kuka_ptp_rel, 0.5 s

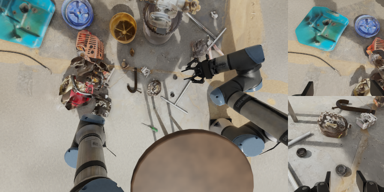R joints -62 -106 -135 -16 133 -72, 369 -162 67, -18 68 -71, 97 26 0, 44. L joints -24 -66 -103 -89 64 63, 380 645 421, 48 -1 -88, -1 -100 0, 88. Camera 343 94 761, -12 -2 -99, -6 -100 3

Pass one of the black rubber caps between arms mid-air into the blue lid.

R: PTP_REL {A1 3.91, A2 -7.49, A3 -0.89, A4 11.90, A5 -0.99, A6 5.17}
R: GRIP(43.8)
